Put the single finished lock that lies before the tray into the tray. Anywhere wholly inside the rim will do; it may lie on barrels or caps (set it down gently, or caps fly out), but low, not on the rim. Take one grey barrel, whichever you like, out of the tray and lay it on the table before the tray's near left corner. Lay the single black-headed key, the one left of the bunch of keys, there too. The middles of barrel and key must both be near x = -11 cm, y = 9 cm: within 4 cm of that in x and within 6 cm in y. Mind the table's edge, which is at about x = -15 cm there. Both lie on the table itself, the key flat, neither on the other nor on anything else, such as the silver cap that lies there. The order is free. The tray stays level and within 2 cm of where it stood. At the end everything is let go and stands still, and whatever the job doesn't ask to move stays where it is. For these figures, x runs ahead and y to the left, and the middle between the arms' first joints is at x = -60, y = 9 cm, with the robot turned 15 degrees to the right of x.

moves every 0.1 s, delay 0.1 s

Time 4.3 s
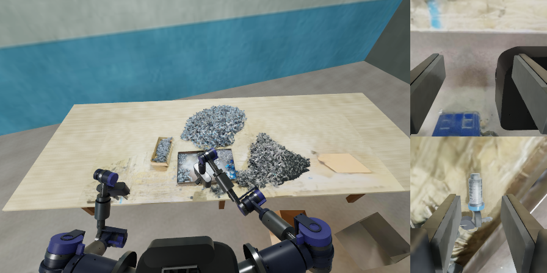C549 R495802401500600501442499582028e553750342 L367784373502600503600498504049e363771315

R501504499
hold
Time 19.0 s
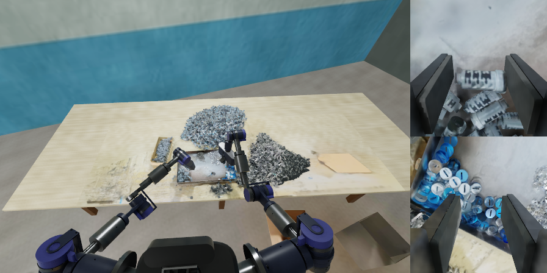C549 R538785433500600501443499582029e562739356 L468805441513596523586501448037e407733352

L499487501
L500486501
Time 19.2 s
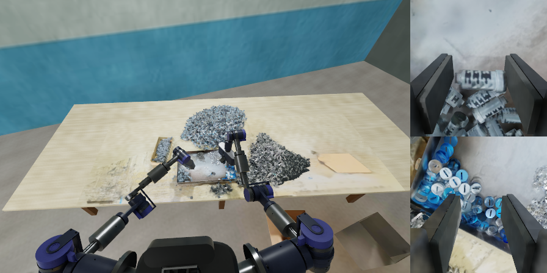C549 R538785433500600501443499582029e562739356 L468802441512596523586502448037e406732353

L500486500
L500488500
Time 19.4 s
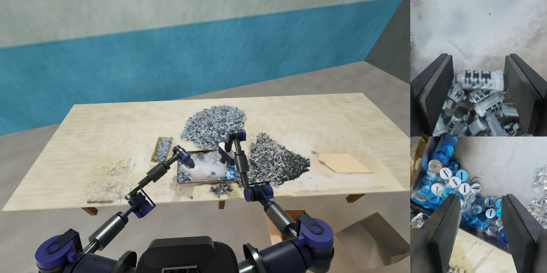C549 R538785433500600501443499582029e562739356 L468800441512596523586502448037e405732353

L500494501
hold
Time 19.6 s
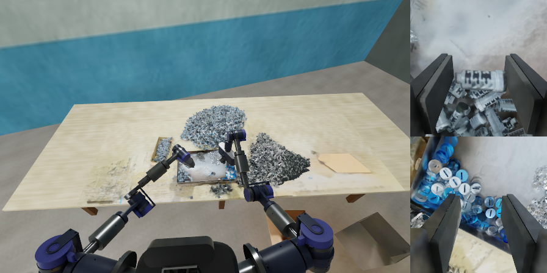C549 R538785433500600501443499582029e562739356 L468797441512596523586502448037e405731354

hold
hold
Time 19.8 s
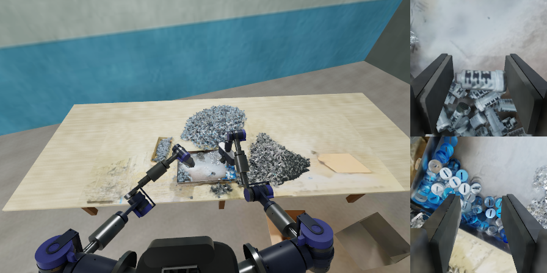C549 R538785433500600501443499582029e562739356 L468797441512596523586502448037e405731354

hold
L499500500e499500500
L498499498499497500500e498501500
L496498496499494500500e495503500
L495498494500493499500e492506500
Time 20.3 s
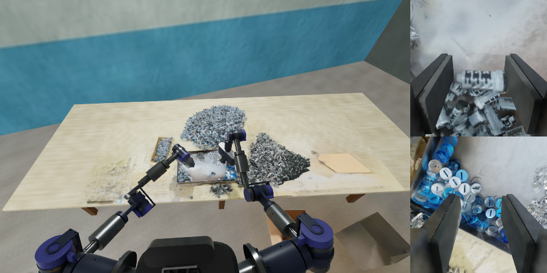C549 R538785433500600501443499582029e562739356 L467796441512597523587501451037e405731354

L494497491499491499500e489507499
L491498488499489500500e489507499
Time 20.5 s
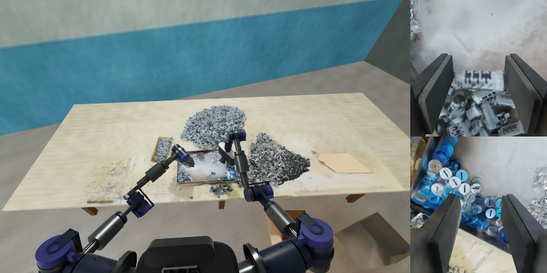C549 R538785433500600501443499582029e562739356 L466795439511597524590500457037e403732354

L490497486499487500500e487508499
L488498483498486500500e485508499
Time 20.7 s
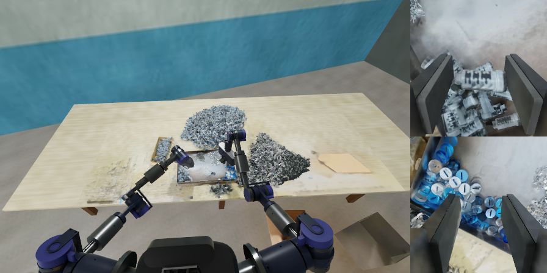C549 R538785433500600501443499582029e562739356 L465794436509597524594499466037e400734353

L487499481499485500500e484509498
L486500478499484500500e483511497
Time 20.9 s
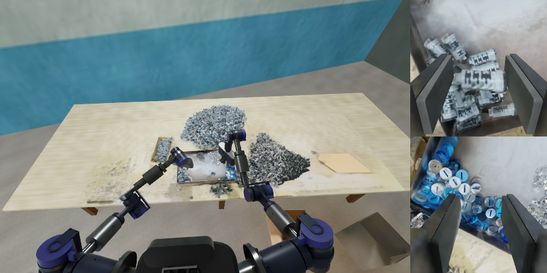C549 R538785433500600501443499582029e562739356 L462794432507597524597499477037e397736353

L485501475499484500500e482510497
L484501473499484500500e481510497
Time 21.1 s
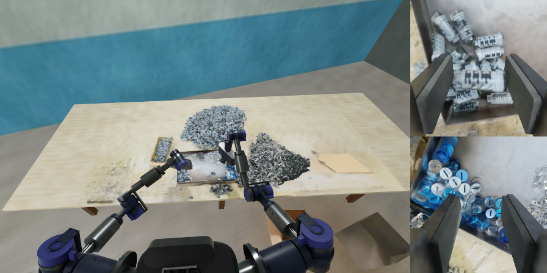C549 R538785433500600501443499582029e562739356 L460794427504597524599498490037e393738352

L483502471499484501500e482510496
L483503470500484501500e482509496
